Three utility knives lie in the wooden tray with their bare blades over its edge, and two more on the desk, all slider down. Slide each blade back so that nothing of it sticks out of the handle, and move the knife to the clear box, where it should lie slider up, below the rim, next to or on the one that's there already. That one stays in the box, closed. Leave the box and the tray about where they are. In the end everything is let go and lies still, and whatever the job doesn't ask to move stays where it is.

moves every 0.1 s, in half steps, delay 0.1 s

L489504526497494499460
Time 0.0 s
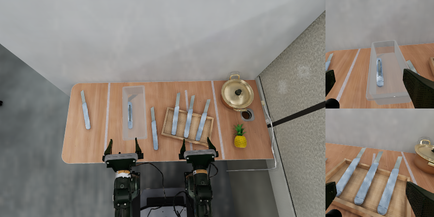C571 R536703282499537593599488506100 L455696281490527596599510507100

L476506552492488498460
L463504570494486497465
L457500576496486497484
L466494559499490498495
L458492557501494497500
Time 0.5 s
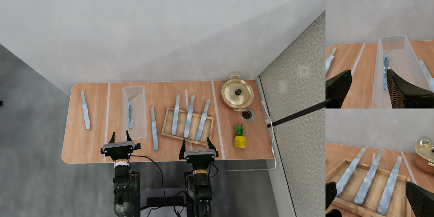C571 R536703282499537593599488506100 L449700290482535592598510515051

L447494558500494496500
L444498560499496494500
L444500556499500494500
L437502552499500494500
L430504547499498494500
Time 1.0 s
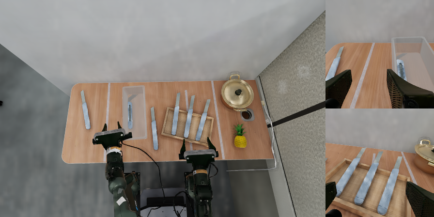C571 R536703282499537593599488506100 L439701300478539589597510520051

L428506544499498494500
L424508541498498492500
L425510538498498492500
L424512537498498492500
L422514533496498493500
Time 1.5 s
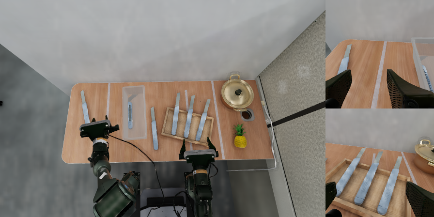C571 R536703282499537593599488506100 L421704308477545586597507522051

L421514531496498493500
L423520530496496493500
L425524529496496493500
L430526527496496493500
L450518521498498492500
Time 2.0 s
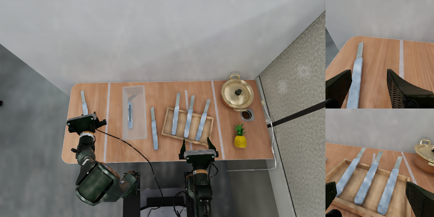C571 R536703282499537593599488506100 L405709314476550583597504525051

L461522517496498493500
L468526513496498493500
L471530509494496494500
L472528506494496494500
L475524504495496496500
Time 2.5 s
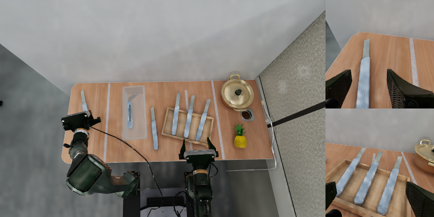C571 R536703282499537593599488506100 L398714317478553582597501526051

L480520504495496496500
L481518503495496496500
L481516503496496497500
L481516503
L483516502496498497500
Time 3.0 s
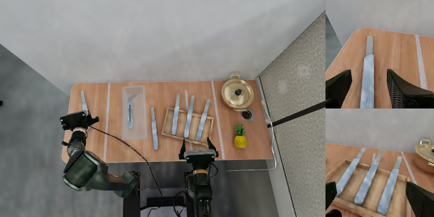C571 R536703282499537593599488506100 L395717318478556580596500527051

L485510501
L489506501
L491504500
L493506499
L493506499
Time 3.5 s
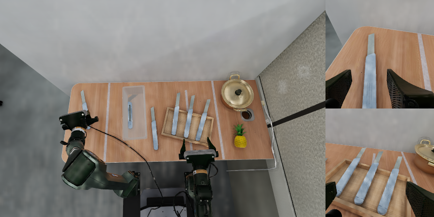C571 R536703282499537593599488506100 L394718318478557580596500526051

L493504499
L494502501
L496502502
L500502500
hold
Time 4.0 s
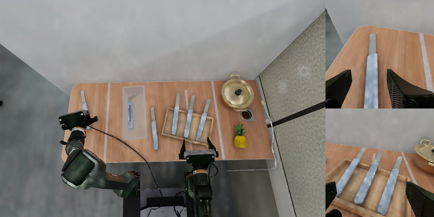C571 R536703282499537593599488506100 L393719318478557579596500527051

hold
hold
L498524508494498497486
L494546515486498496486
L492562518481498494493
L494566519478498494500
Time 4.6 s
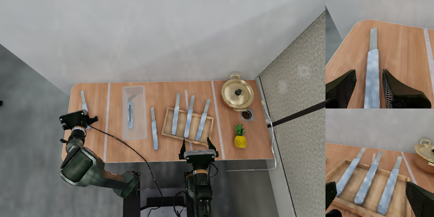C571 R536703282499537593599488506100 L392724319478561576596500528038

L498552513485498494500
L501536506494500497500
L503520505
L503514505
L505514502499500498463
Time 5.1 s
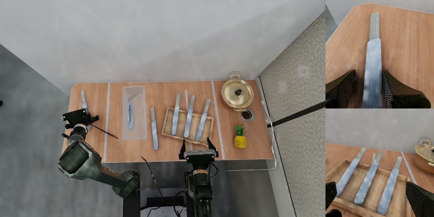C571 R536703282499537593599488506100 L391732321478567571596500529038

L507514501499502498463
L509514500497502499477
L511514499497502499477
L511514499496502497478
R491494509492502515493 L509508500
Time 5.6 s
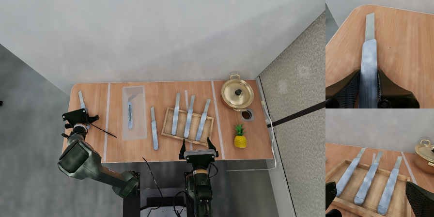C571 R536703282499537593599488506100 L390732321478566572595500530024

R483488518484502529493 L508500502
R474480528481504540489 L506482503
R472472536483506544492 L507466505
R468472538481506545490 L506442503503496496490
R467474540481506545493 L500416504510490493490
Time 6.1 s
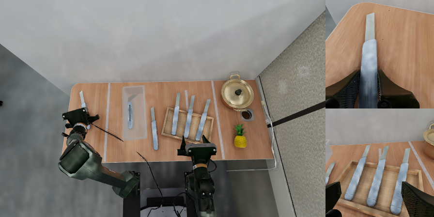C571 R532701286492548587599510503085 L392731321480569570595497530024

R470478537484506541489 L517406507514488492490
R472482533485504535492 L536406508512490493490
R476484531487502530500 L553414505511492494490
R485488522490500519500 L543442504507494496490
R484490520490500519492 L552456499506494494490
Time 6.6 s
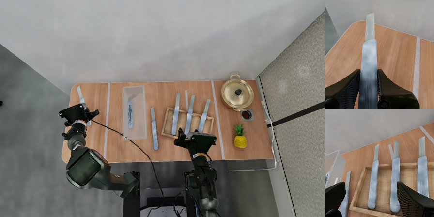C571 R526698292482554582593536497073 L398716322480566573593489536024

R482492521486500521493 L563460498506494494490
R479492525485502526500 L577456499507494492490
R483492518490502519500 L555464500507494496490
R483492518490502519492 L556472499506494494490
R482492521487502523492 L564480497505494493490
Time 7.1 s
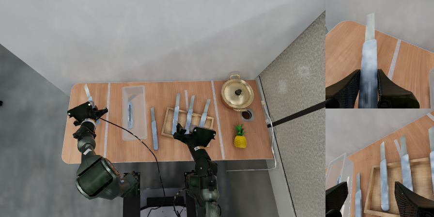C571 R523696296475557578586550492064 L411711322481565573591484538024

R478492526485502526500 L580480497506492490490
R484494520490500519500 L556482499505492493490
R484494520490500519493 L556482499505492493490
R483494523487500523493 L564484497506492490490
R479492525485500526500 L580484497505492488490
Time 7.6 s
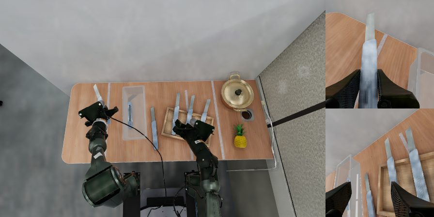C571 R519695300467559574578561486054 L425710322483566573589478540024

R484492520490500519500 L557484496504494491490
R483492518490500519492 L557484496504496491490
R482494521487500523492 L566484496503496489490
R481494524486502528500 L581484495503494485490
R485494519489502522500 L557484496502494487490
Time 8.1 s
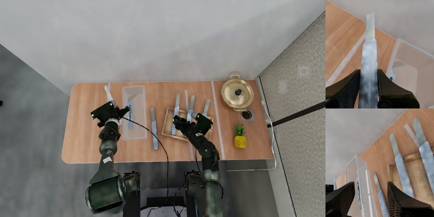C571 R516694304459559569567571479045 L440710322487567573586471542024

R485494519489500522493 L556482494503494485490
R484492520488500525493 L567480493501496481490
R481492524486502528500 L582478492499496478490
R484494516489500522500 L558480494498496483490
R486492517488500525500 L555474493496500480490
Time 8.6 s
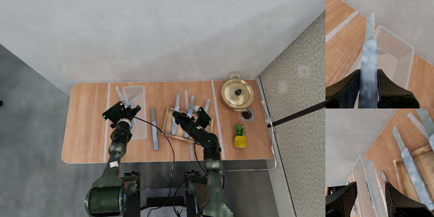C571 R513693308451558565555579471039 L454709320492570571581462546024

R485492519488502527500 L566464496497502474490
R483492523487502530500 L580456497498504471490
R481490524482502535500 L588450495497504465490
R480490527481502540500 L586446494497506461490
R484490520485500531500 L563454498499506469490
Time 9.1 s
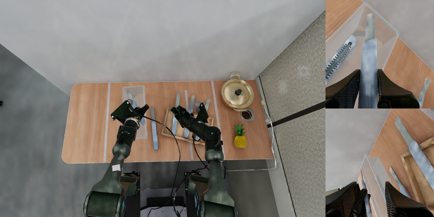C571 R511693312442554561538584462039 L468706318506576565572452549024

R483490518484502534500 L560452497498506467490
R483490518483502539500 L562450496497508461490
R484490520479502545500 L566444496497510456490
R484488520478502548500 L564444497497510452490
R486488517478502548500 L556444499497508452490
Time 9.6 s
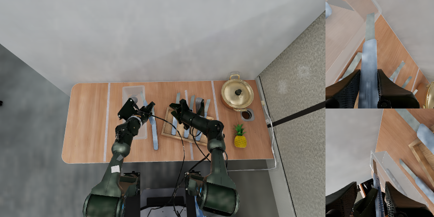C571 R508692316431546556515585450039 L482701316530575559559437551024

R488488511478502548500 L551448497495510453490
R492488507486502533500 L546452498495510453490
R496488505494500519500 L540460499494510455490
R496490502499498510500 L530468500498506467490
R498494501499498507500 L523470501499506469490
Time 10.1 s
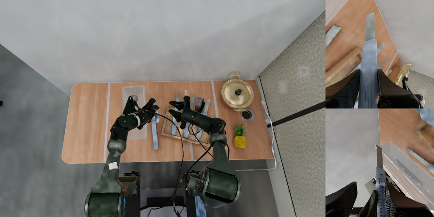C571 R507691318423536554496580440039 L491694315555566552539425554024

R498494501 L521470500497506470490
R499494503 L521472500496508468490
R499494503 L521472500497508465490
R498496501 L521472500496508463490
L516474500499506469490
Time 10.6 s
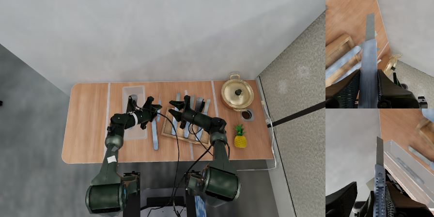C571 R506691318422534553494580440039 L495692315569555547524421557024

L513476500496508463490
L512478498495508457490
L510480497496506468490
L506484494501504481490
L504486495502502492490
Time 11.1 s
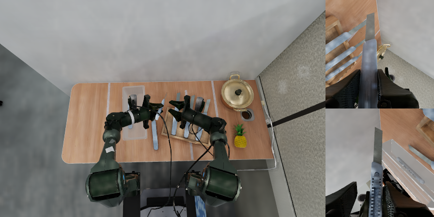C571 R506690318422534553494580440039 L497690316581541542508421561024

L503488496
L501490497
L503490496
L501490497
L501494497
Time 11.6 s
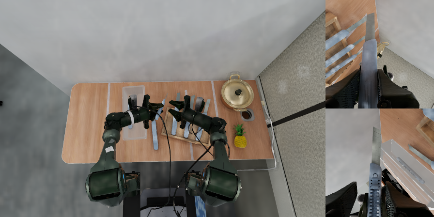C571 R506690318422534553494580440039 L498689315583538541506421561024

L499496498
L500496500
hold
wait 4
R487518518497500499461
R473534538495500498461
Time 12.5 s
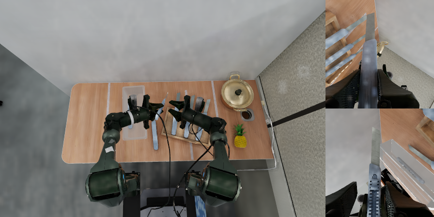C571 R506691319422534553494580440031 L498688315583537541506421560024

R465534540496500497477
R465524533
R470512521
R475504513
R483500502
